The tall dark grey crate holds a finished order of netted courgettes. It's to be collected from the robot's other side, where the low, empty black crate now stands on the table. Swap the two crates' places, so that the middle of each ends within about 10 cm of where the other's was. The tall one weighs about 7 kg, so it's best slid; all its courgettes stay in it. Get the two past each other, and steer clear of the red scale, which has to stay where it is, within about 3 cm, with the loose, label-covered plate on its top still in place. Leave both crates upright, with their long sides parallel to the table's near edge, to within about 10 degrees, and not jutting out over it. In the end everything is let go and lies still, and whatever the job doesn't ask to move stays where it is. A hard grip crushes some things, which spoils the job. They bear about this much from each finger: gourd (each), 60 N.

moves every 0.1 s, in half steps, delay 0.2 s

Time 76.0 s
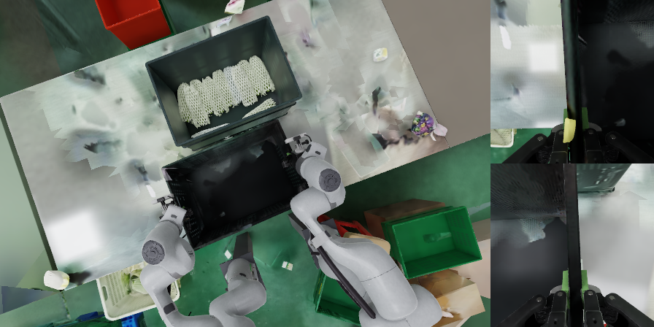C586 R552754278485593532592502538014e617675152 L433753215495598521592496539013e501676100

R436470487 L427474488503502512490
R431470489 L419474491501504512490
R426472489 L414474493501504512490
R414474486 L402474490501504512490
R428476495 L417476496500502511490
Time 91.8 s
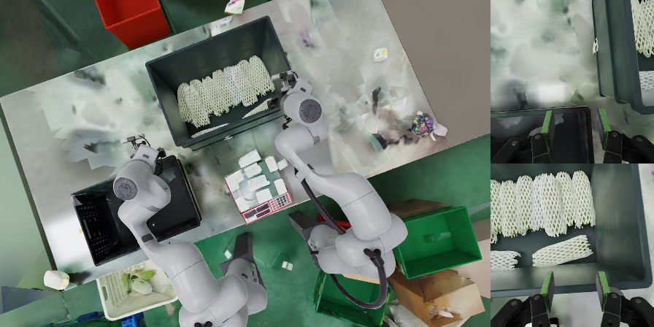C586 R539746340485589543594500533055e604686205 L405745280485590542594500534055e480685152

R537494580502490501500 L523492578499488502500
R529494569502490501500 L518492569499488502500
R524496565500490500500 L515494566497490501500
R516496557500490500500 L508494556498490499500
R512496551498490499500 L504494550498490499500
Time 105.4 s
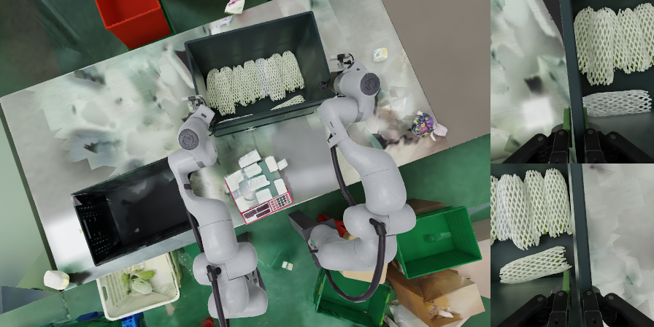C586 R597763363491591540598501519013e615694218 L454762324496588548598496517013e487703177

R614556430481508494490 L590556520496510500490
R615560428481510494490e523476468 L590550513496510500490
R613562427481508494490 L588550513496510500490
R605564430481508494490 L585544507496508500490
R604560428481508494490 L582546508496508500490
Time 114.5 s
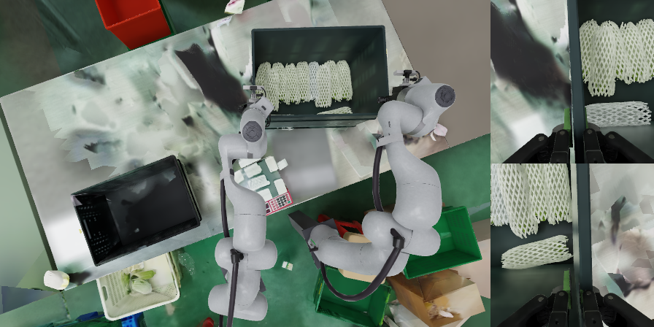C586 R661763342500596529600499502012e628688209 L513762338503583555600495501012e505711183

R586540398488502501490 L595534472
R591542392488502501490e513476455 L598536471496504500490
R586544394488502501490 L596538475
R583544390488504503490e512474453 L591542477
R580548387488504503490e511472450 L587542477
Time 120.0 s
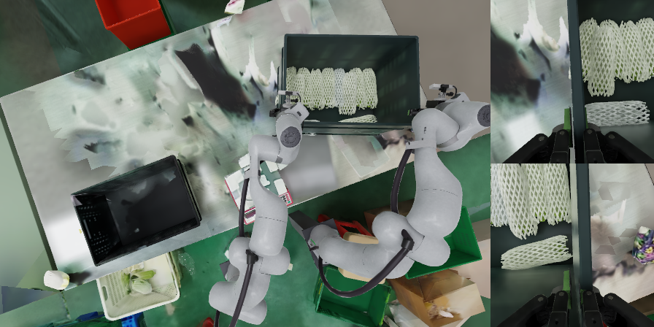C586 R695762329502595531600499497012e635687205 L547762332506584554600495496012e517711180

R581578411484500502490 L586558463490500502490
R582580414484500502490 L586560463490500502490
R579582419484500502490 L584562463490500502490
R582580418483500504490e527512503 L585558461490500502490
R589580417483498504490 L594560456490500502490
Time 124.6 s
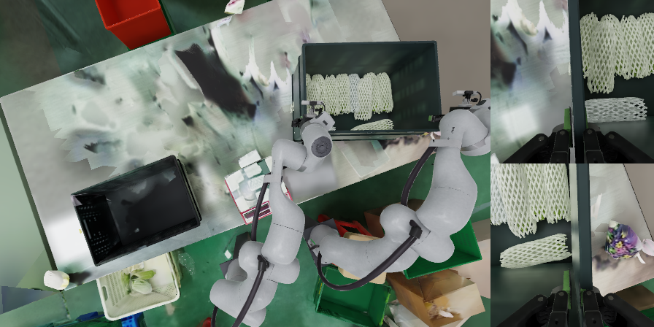C586 R719762323502595530600498501012e644692208 L571762320505586550600494501012e526709176

R512520503 L516512424494496504490
R512522503 L518514414491496505490
R512524503503494503490 L519514406489496504490
R512526503503494503490 L519516401489496504490
R510528502503494503490 L519516397488496503490
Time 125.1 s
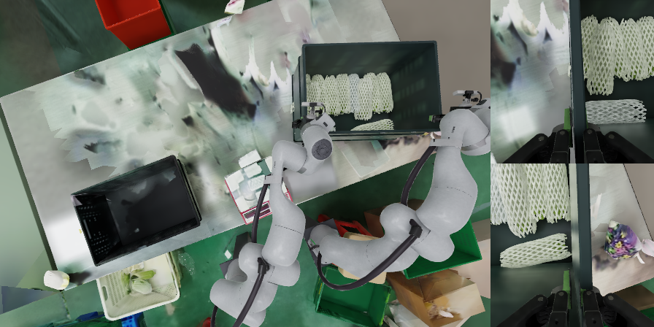C586 R719762323502595530600498502012e644692209 L571762319504585552600493503012e526707174

R508530501503494503490 L520518395485496504490
R506532501505494504490 L519518392483496504490
R506534501504494506490 L518520390483496504490
R506536501504494506490 L519522386481494503490
R504540500504494506490 L520522384481494503490
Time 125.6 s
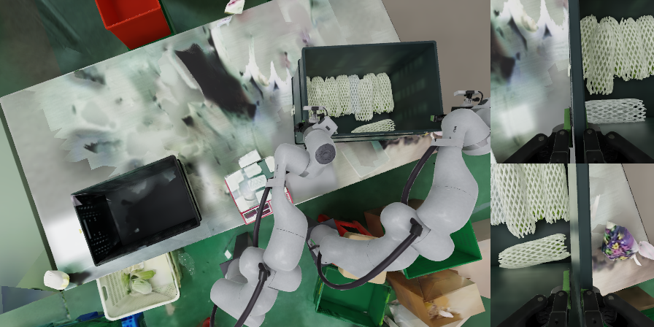C586 R721762323502595530600496504013e645693209 L573762316503586552600493504012e527704171

R504542500504494506490 L519524382479494504490
R503544499506492507490 L520524380479494504490
R503546499505492509490 L520524380479492504490
R503548499505492509490 L521526378477492503490
R501544498505492509490 L522526376477492503490
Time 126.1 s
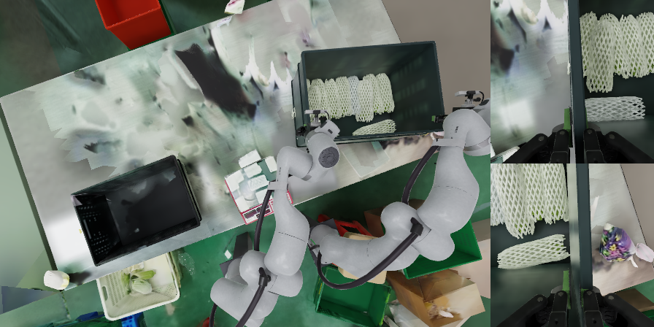C586 R723762323502595531600496507013e645693209 L575762311502587550600493507012e527702169

R501538494505492509490 L521520372477492503490
R500540496505492509490 L521520372478492501490
R499536493505492509490 L521522372478492501490
R499532493504492511490 L522522374479492502490
R497536492504492511490 L522524374479494502490
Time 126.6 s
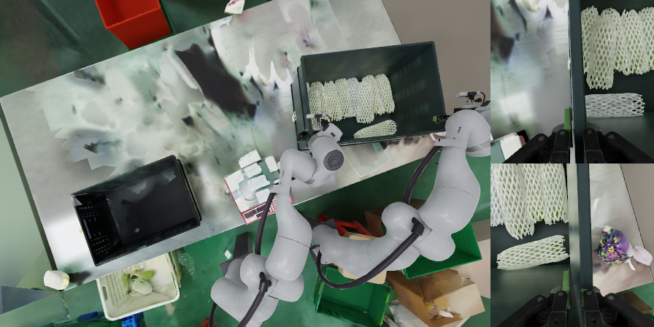C586 R724762323501595532599495511013e646694209 L577762305501589546599493511012e527700166

R497532492504492511490 L522524374479494502490
R496528489502492510490 L522526374478494501490
R495532491502492510490 L522526374477492503490
R493534490504492511490 L523528373478492501490
R493532490504490511490 L523528373478492501490
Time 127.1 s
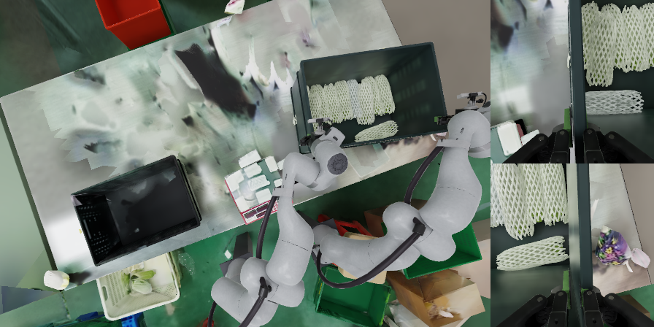C586 R725762322500594533599495514013e647694209 L579762300500590543599493515012e527698163

R492534492504490511490 L524528371478492501490
R491536492504490511490 L524530371478492501490
R490538493503490512490 L525526369478492501490
R490540493503490512490 L525528369478492501490
R489536491503490512490 L525530369478492501490
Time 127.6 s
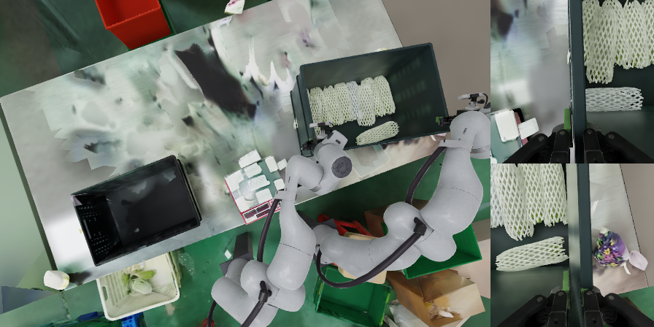C586 R727762322500594534598494517013e648694209 L581762294499592540598493518012e528696161

R487534490501490512490 L525530369478492501490
R488530488501490512490 L525526369476492500490
R485532489501490512490 L526528367476492500490
R484536491501490512490 L526530367476492500490
R483532488501490512490 L526530367477492498490
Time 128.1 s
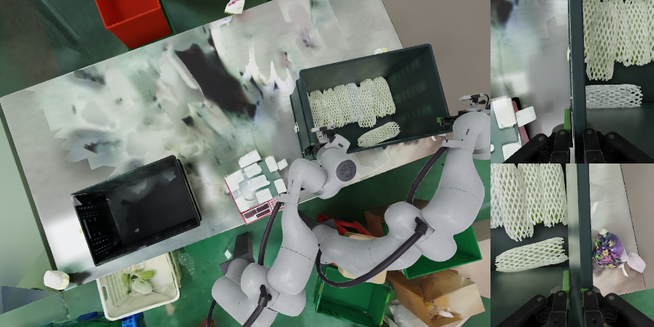C586 R728762321499594535598494520013e649695209 L583762289499593537597493522012e528694159

R484526486501488513490 L526530367478490499490
R483522484501488513490 L526530365478490499490
R482524486501488513490 L528524362478490499490
R481526487501488513490 L530522362480490500490
R480522485501488512490 L529520364482490501490
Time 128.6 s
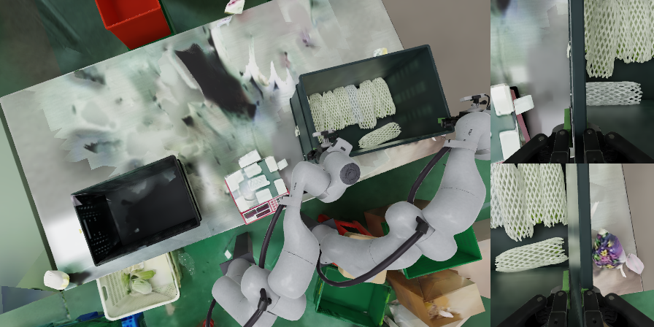C586 R729762321498594535597494523013e650695209 L586762283498594534596493525012e528693157

R481524487501488512490 L532520357482490501490e479456438
R481526487501488512490 L531524359482490501490
R479530489501488512490 L531518359484490502490
R476532490501488513490 L527520368487492501490
R475534491501488513490 L531520365487490501490e481458439
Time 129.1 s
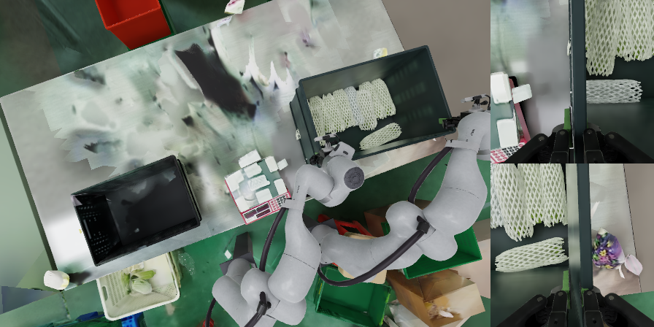C586 R730762320497594534596494526013e651696209 L588762279498595531596493529012e527691155

R475536491501486513490 L532522357487488501490
R475538493501488513490 L532522363487492501490
R472540494501488513490 L526524376488494501490
R469542495501492513490 L518528390488496501490
R466546498500492515490 L516530400488496501490e483472460
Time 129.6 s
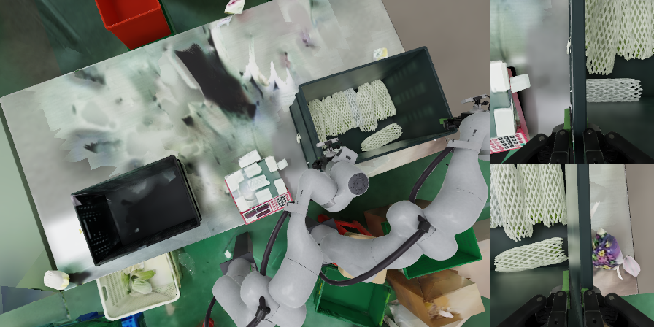C586 R731762320496594534595493529014e652697209 L590762273497595531595493532012e527690153

R465548500500492515490 L508534416488496501490
R464548502500492515490 L502536431488496501490
R464548502500492515490 L495540447488496501490
R463548504500492515490 L488542462488496501490
R463548504500492515540 L490544463488496501540
R463546504501492513540 L490544463488496501540
R463548504501492513540 L490544463488496501540
R470548498499494513532 L487542464489496504531
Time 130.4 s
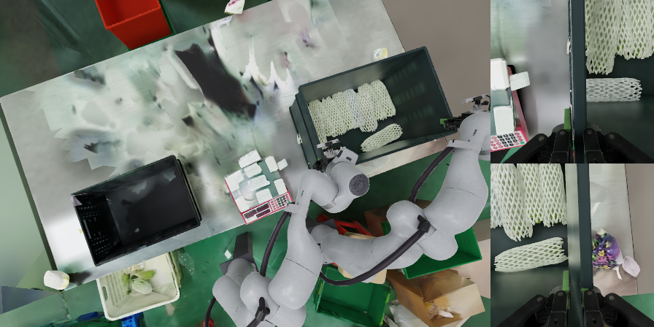C586 R731762320496594535595493530018e652697210 L591762272497595530594492532017e527690152

R483548488497496512519 L487542466489496504518
R495536482498498510506 L486540468489496504505
R498518484 L488534473492496503500
R499502488 L491522481
R494492493 L494508489
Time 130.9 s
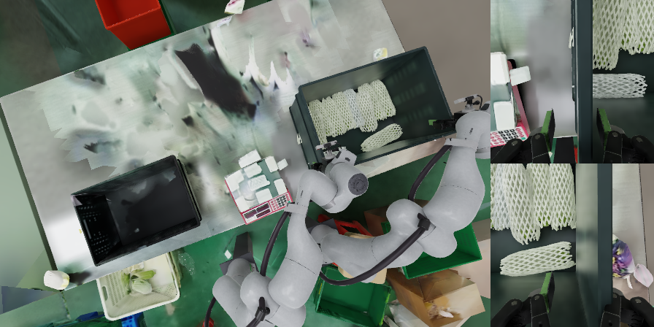C586 R727768322490593534594499533055e653698211 L590766270496596527594494533055e527690152

R493490497 L499498493
R492490499 L500492496
R493492497 L502492496
R495494496 L499492497
R498492495 L500480496504500502500
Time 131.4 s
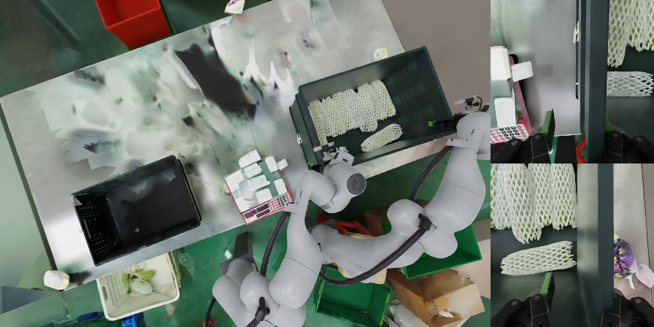C586 R727769321488593534594500533055e653698210 L589769268495597525594496534055e527689152

R498488495500502500500 L499470493
R502462490504502502500 L502436486508500508500
R506436487507502503500 L500408480511500514500
R508408482511502505500 L501382478514498517533
R511388479513500506500 L504368482518498519533
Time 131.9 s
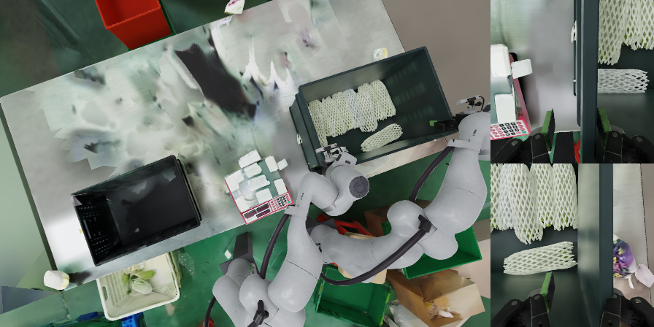C586 R727765321488593535594499533055e653697209 L591764266496597526594495534055e526688150

R512402483511500505533 L502396495515498515532
R512426492510498502533 L499430508512498512518
R510456502506498501532 L495464517509498510505
R510474507504498502519 L492482523507498510500
R509482508504498502506 L494488524507498510500
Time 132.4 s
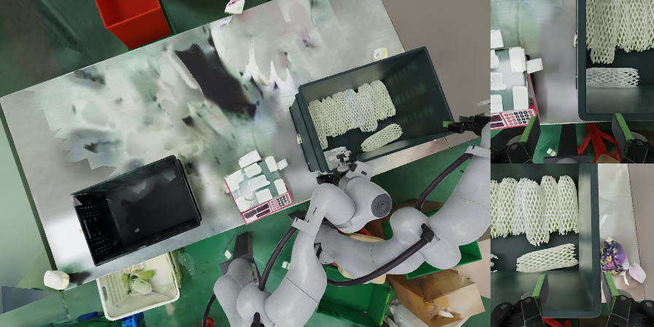C586 R727747316486590542595500532075e651693204 L592745259491594532594498534087e524684144

R512482507 L497486523507498510500
R514488508 L499486522507498510500
R514490508 L499488522507498510500
R511492509 L498490523508498508500
R511492509504500502500 L498492523508498508500
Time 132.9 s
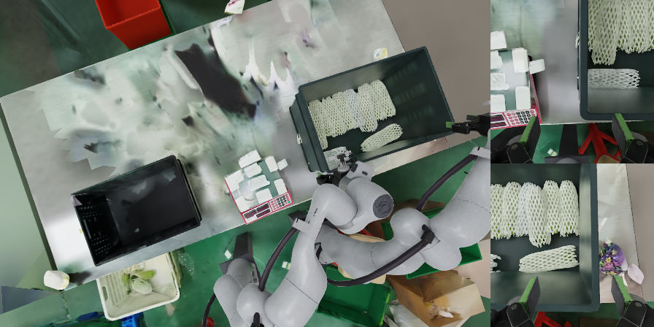C586 R727743316485589543594500533088e652693203 L592743259490594532594498535087e524684144

R512494512 L498492525508498508500
R513496510 L498492523508500508500
R513502510 L501494522506500507500
R510506511 L504500517
R510510513 L505504513
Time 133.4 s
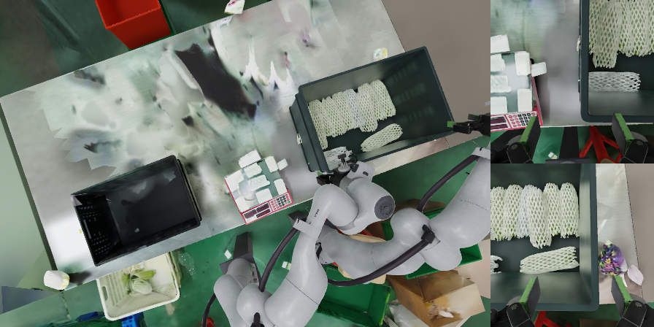C586 R727742316484589544594501533088e652693203 L591742260488593534594499535087e524684144

R500500500 L500500500500500500500
R500500500 L500500500
L497496497
L497496497
L498498495
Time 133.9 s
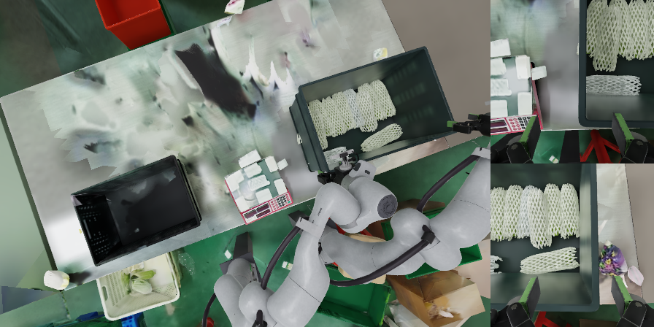C586 R727741316484588544594500533088e652693203 L592742262486593535594501535087e525685145

L498498495
L498498495
L498498495
L498498495
L498498495
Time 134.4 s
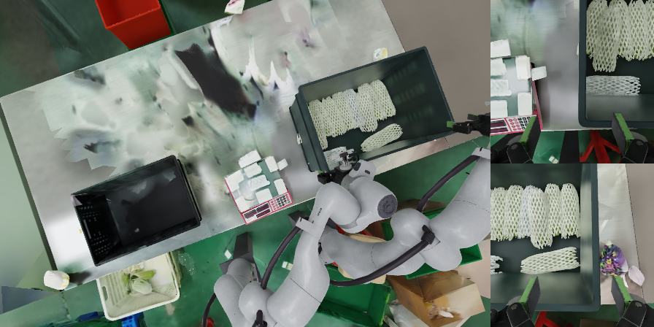C586 R726742316484588544594501533088e652692203 L591742262486593535594500535087e525685145

L498500495
L498498495
L498498495
L498500495
L498498495
L498500495
L498500495
L498500495
L498502495
L500504496
L500504496
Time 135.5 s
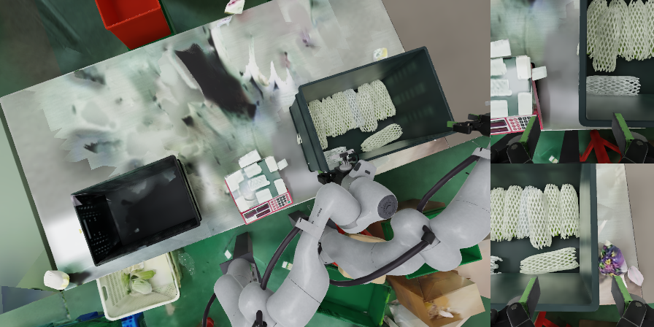C586 R727742316484588544594500533088e652692203 L591741262487593535594500535087e525685145

L500506496
L500504496
hold
hold
hold
hold
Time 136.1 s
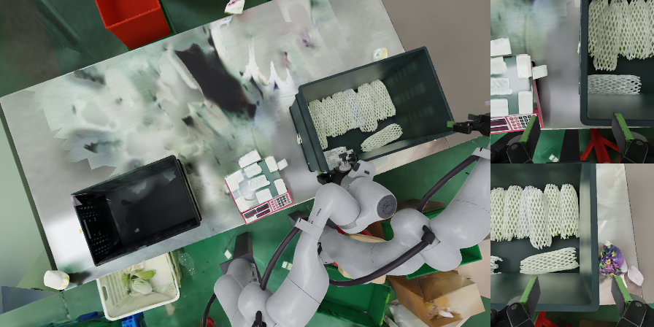C586 R727742316484588544594500533088e652692203 L591742261487593534593500536087e525685145

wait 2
L503500503
L494498499
L485496495
L458486486
L434478476
L413470468
L401466463
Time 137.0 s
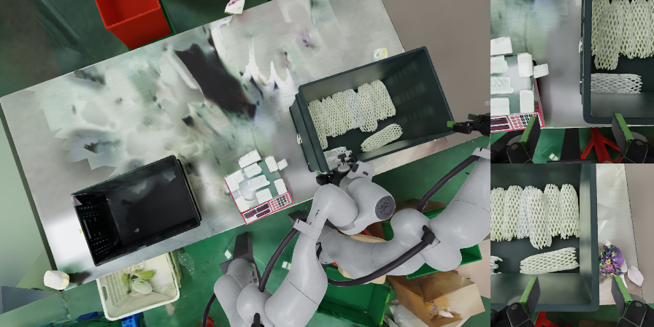C586 R727742316484588544594500533088e652692203 L589741260487593534593500536087e523684143

L400468465
L398470464505502504500
L399472467507502505500
L403472468506502507500
L402472470507502505500
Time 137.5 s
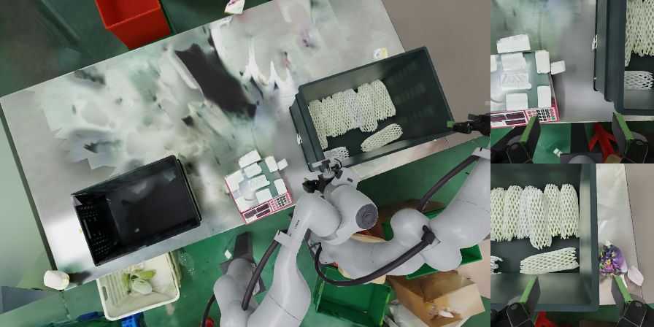C586 R727742316484588544594500533088e652692203 L574736253489594532593499536087e511678134

L404470471507502505500
L408472475507502505500
L427476483506502507500
L436480487506502507500
L445482491504502506500
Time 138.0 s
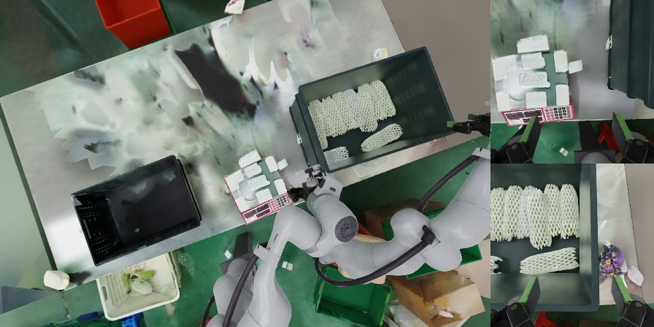C586 R727742316484588544594500533088e652692203 L559731246489594533593498536087e499675125

L450484495504500506500
L453484497504500506500
L457482499505500509500
L459484499505500509500
L466484503505500509500
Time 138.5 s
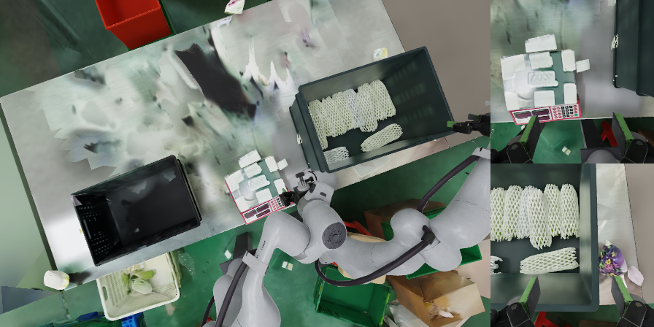C586 R727742316484588544594500533088e652692203 L552729243490594533594498535087e493674120

L466486503503500508500
L464484502503500508500
L462484503503500508500
L463484504503500508500e498500486
L468486503503498508500e501500487
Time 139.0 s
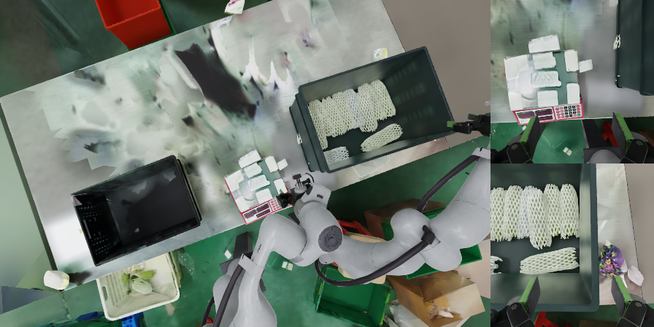C586 R727742316484588544594500533088e652692203 L549728242490594533594498535087e491674119

L474488504503498508500
L483488504504500506500
L488490503502500505500
L487490505502500505500
L487490505
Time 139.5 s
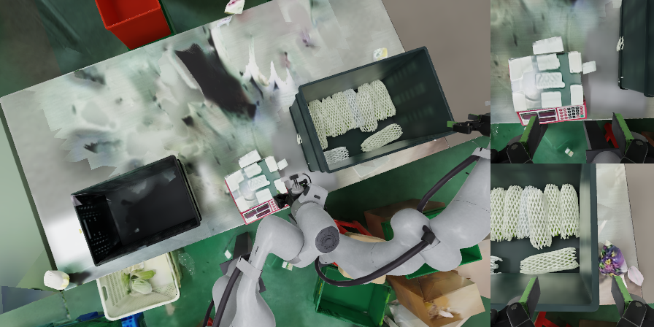C586 R727742316484588544594500533088e652692203 L547728242489593534594498535087e491674117

L489490504
L492492503
L497494503
L498496504
L501498503
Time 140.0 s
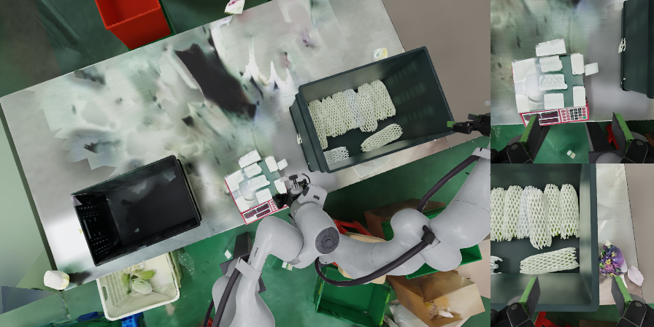C586 R727742316484588544594500533088e652692203 L545727242487593535594500535087e491674117

L503498503
L503498503
L503498503
L503498503
L503500503
L503500503
L503502503
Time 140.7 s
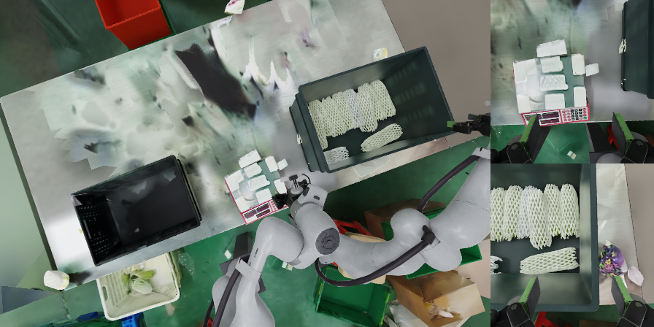C586 R727742316484588544594500533088e652692203 L545726242487593535594500535087e491674117

L503502503
L503502503
L503502503
L503502503
L503502503
L503502503
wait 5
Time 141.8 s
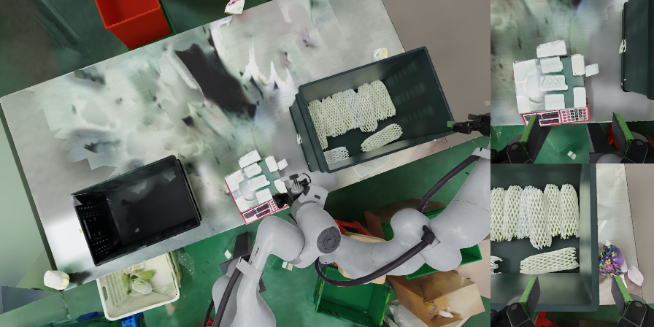C586 R727742316484588544594500533088e652692203 L545727243487593535594500535087e491674117

hold
hold
hold
hold
hold
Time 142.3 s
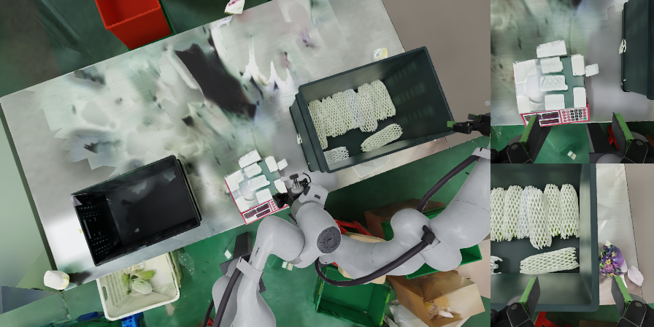C586 R727742316484588544594500533088e652692203 L545726243487593535594500535087e492674117

hold
hold
hold
hold
hold
